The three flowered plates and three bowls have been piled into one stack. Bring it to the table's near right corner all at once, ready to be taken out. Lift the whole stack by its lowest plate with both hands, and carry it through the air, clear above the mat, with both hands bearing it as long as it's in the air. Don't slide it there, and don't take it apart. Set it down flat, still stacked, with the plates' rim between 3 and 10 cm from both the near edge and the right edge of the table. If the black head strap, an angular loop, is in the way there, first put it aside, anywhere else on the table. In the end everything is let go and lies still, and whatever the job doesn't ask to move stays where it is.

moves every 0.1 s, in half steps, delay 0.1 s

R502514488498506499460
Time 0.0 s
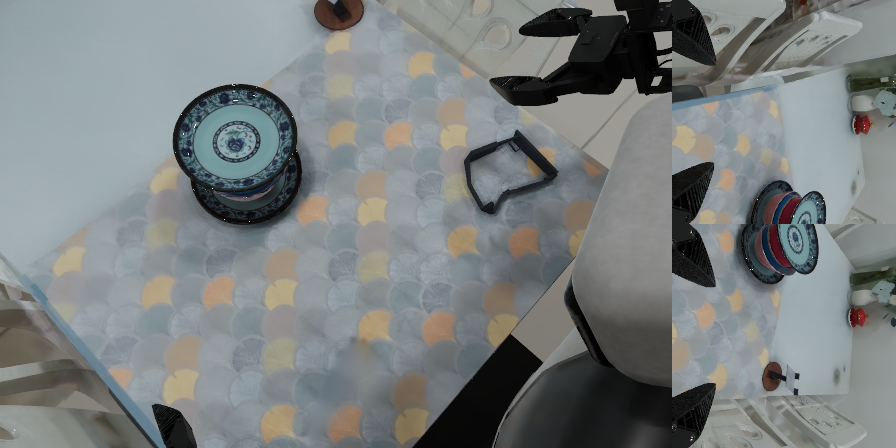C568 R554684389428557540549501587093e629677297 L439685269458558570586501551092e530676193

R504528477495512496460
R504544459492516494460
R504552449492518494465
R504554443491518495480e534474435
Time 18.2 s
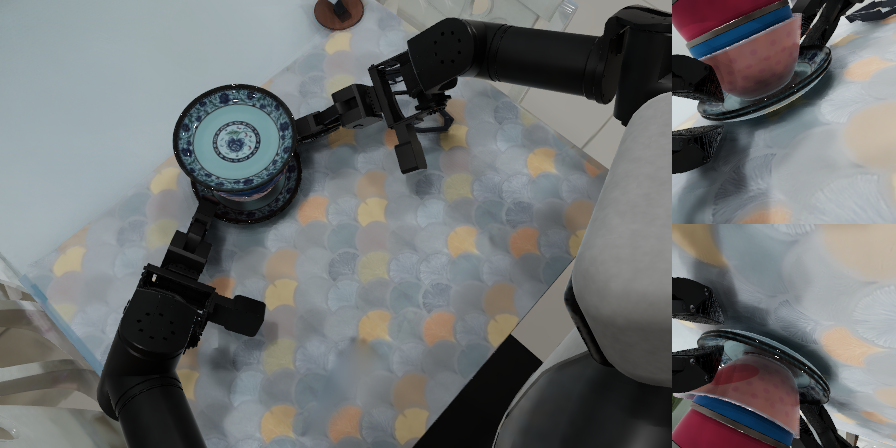C568 R476737385415551487458420457020e590654358 L450737357509551585458580456021e478662237

R493500502 L498504506
L496502502
hold
L496500499
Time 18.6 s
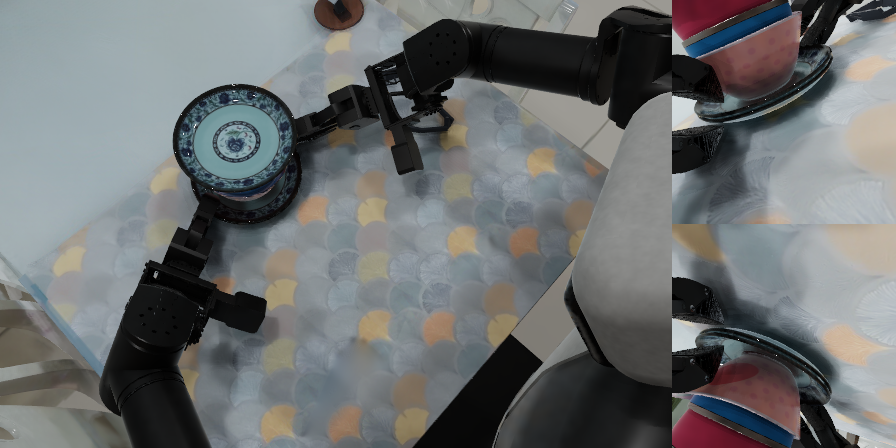C568 R475737385415551487458420457020e588654358 L450737358509551585458580456021e478661239

L496500499
L496500499
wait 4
R500500500502500501480 L498500499500500500479
R500500500502500501480 L500500500500500500479
R501500498500500500487 L500500500500500500486
R497496497500500500492 L502494504500500500492
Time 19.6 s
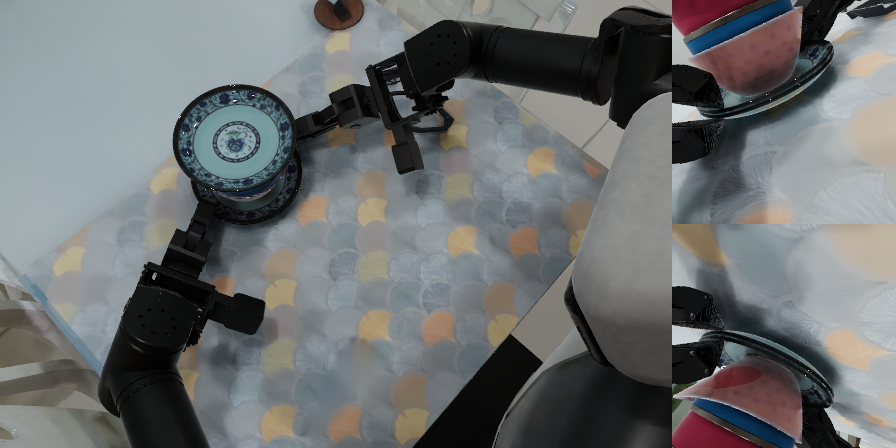C568 R475737386415551488458420456009e589654358 L449738358508552585458579456009e478661239

R497494497500500500492 L502492504500500500492
R498492496500500500492 L503492503501500498492
R498484499 L503482503
R497474500 L502472504
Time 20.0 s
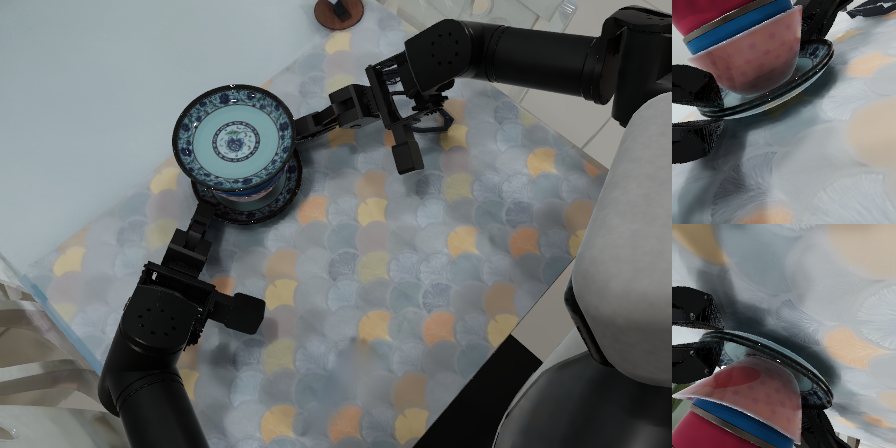C568 R476737386416552488457421456009e590654359 L449738357508553585458579455009e478661238

R494460500 L499458507
R493450502 L499448507
R493450502 L499450507
R493456502 L499454507
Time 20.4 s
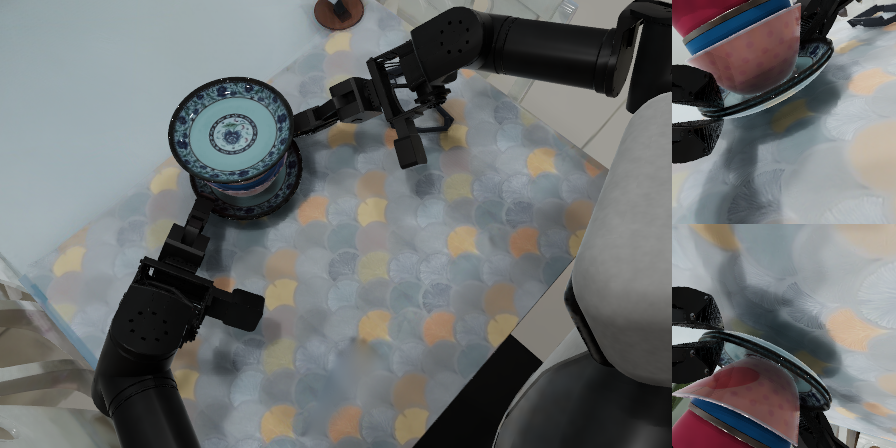C568 R476731385416553488457421456009e594654360 L450732357508553584458579455009e477661235

R493470502 L500470506
R493482502 L500482506
R496490502 L502488504
R495490503 L500488506
